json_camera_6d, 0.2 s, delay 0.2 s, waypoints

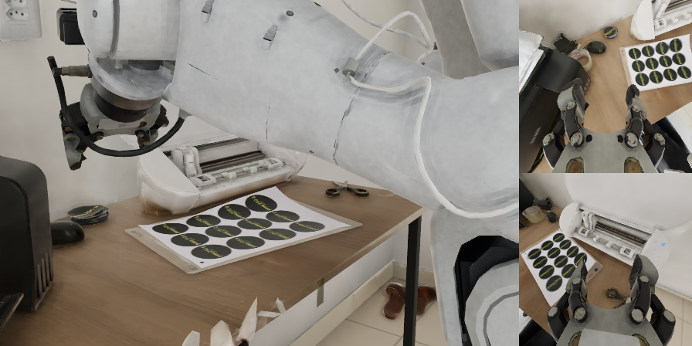R 110 -119 1094, -92 30 24, 17 -24 95, 78. L -178 -32 641, -38 39 84, 89 -10 44, 72. Camera 310, 0 -97 -23
{"right": {"position": [0.110, -0.119, 1.094], "rotation": [-0.343, -0.924, -0.171, 0.174, -0.241, 0.955], "gripper": 0.078}, "left": {"position": [-0.178, -0.032, 0.641], "rotation": [-0.257, -0.917, 0.306, 0.891, -0.102, 0.443], "gripper": 0.072}}

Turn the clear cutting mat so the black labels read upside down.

{"right": {"position": [0.106, -0.073, 1.021], "rotation": [-0.444, -0.866, -0.230, -0.022, -0.246, 0.969], "gripper": 0.032}, "left": {"position": [-0.159, -0.027, 0.737], "rotation": [-0.163, -0.936, 0.311, 0.954, -0.069, 0.292], "gripper": 0.027}}
